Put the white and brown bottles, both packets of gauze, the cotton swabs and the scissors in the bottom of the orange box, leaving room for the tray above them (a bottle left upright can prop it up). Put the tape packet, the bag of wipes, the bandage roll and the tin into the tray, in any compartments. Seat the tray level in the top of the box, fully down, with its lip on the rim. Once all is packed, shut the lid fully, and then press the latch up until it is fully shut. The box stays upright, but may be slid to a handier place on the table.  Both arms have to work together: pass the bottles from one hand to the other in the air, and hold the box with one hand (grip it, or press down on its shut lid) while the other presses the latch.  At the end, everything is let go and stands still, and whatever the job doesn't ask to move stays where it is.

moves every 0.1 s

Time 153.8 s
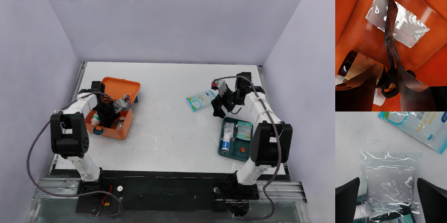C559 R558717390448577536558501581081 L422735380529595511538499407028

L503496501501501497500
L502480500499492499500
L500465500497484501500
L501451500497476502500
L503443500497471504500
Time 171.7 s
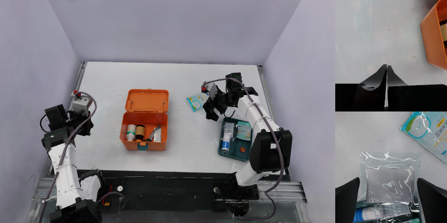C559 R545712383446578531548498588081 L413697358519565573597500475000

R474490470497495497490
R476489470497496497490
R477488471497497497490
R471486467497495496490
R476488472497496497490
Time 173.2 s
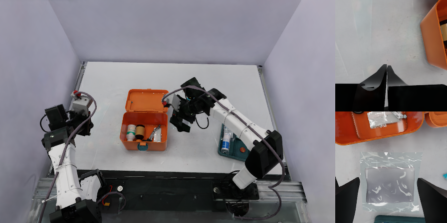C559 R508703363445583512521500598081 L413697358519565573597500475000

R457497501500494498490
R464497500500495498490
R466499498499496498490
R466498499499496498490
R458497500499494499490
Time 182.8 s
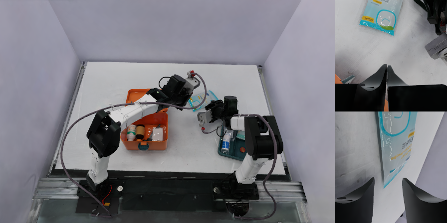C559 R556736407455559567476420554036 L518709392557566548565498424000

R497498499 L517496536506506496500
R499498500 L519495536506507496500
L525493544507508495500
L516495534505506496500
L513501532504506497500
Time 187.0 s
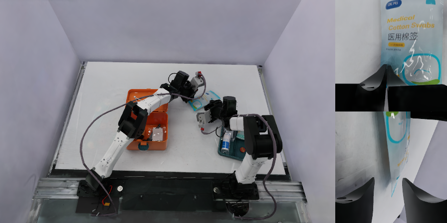C559 R554736407454557568474418552036 L534740422572561534543499410000

R495511500 L499500497
R495511499 L498503497
R495512499 L498504496
R495511499 L497504495
R496510499 L497503494
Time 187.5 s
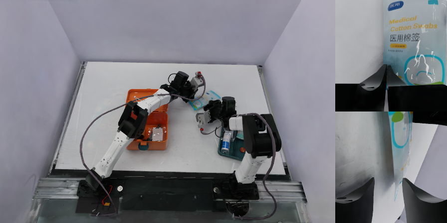C559 R554738408453558567474419552036 L534740423573559536543501410000

R497506499 L497503493
L497503493
L497503493
L497503493498500502500
R501502498 L497503493498500502500
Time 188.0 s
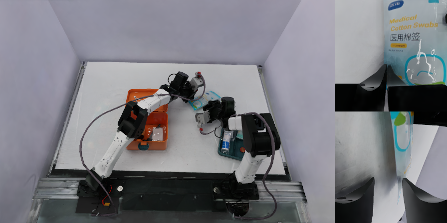C559 R553738408453557567475418552036 L534740422573559536543501410000

R501502498 L498503494
R501502498 L499502496
R501502498 L499501498
R501502498 L498501499
R501502498 L498501499
R500502498
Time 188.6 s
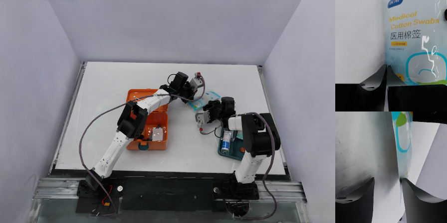C559 R553738408453557567475418552036 L533741422572560535543500410000

R500502498
R500502498
R500501499
R500501499
hold
R497500505
R494500511
R494499512
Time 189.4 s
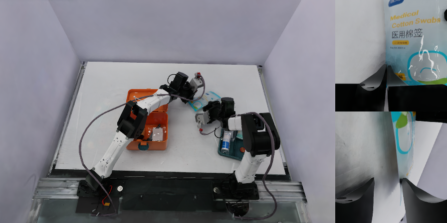C559 R553739408453558567475419553036 L533741421571561535544500410000

R493497516
R493497516
R492497516
R494497513
R495497511
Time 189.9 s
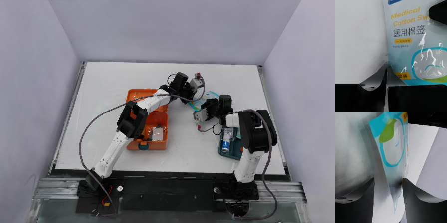C559 R551739412453558567475419552036 L532741421571562534544500410000

R495497511 L502498502
R494497513 L502496503
R493497514 L502497503
R494497512 L502497503
R496497509 L503496503
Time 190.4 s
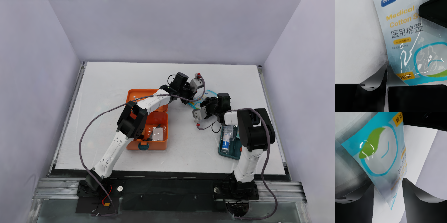C559 R550739415453558567475419552036 L532742421571562534544500410000

R497497507 L503496502
R498497506 L502496503
R498497506 L502496503
R498497506 L502497503
R498497505 L503496502
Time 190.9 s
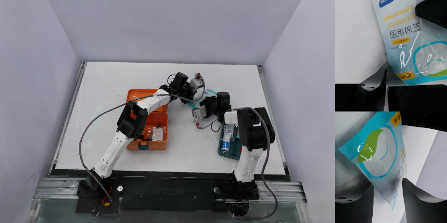C559 R549739415453558567475419553036 L532742421571562534544500410000

R498497503 L502497502
R499497502 L502497503
R499497501 L502497503
R499497501 L502497502
R499497501 L501499501
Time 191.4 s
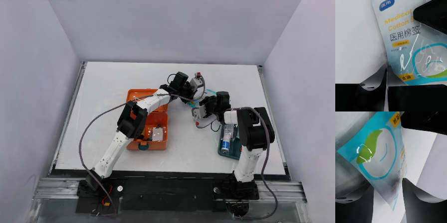C559 R549739416453559566475419554036 L533740421571561535544500410000

R500497501
R500497502
R500498502
R500497502
R501498501
R501498501 L500502500
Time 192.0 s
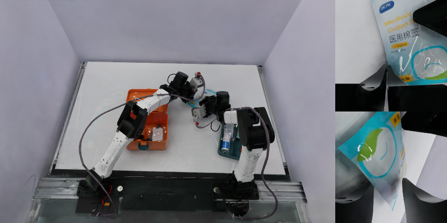C559 R549739416453558566475419554036 L533740422572560535544500410000

L500503499
L499503499
L499503499
L499503499
L500503499
L500503499
L499503499
L499502499
R500498500500500500464 L499503499
R500497500500500500464 L500503499
R500497500500500500476 L497489494499499501500
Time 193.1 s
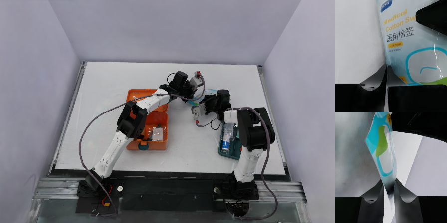C559 R547734419451553569474415546009 L533739423572559537544502410000

R505515490492503499491 L495477485496499502500
R506517489491503499492 L493465479495498502500
R506512489491503499492 L490454471494496502500
R506507489491503499492 L488445464495495502500
R506503489491503499493 L488441461496493501500
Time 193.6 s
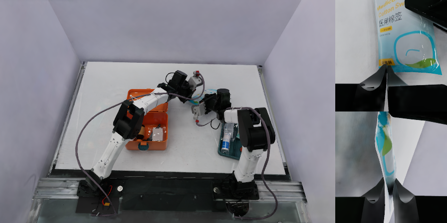C559 R547733419451552570474415546008 L529735418569563536547500412000

R506505488491503499493 L492449473499494500500
R505501489491503499493 L490450478500492500500
R505497490493503499493 L485454479500490500500
R505493491493502500493 L480455472498489502500
R504494492495502500493 L484458478499491501500
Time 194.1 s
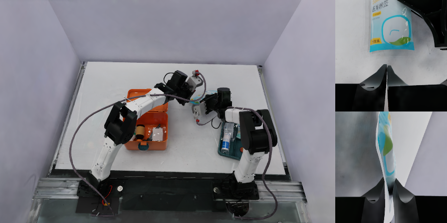C559 R548732418452556568474417550008 L525724407564567538552498415000

R503490495496502500493 L487451478501491500500
R502486496497501500493 L484452477501491500500
R502481497 L479454471499489501500
R503483497 L483460477500491500500
R502488497 L477461478501490500500
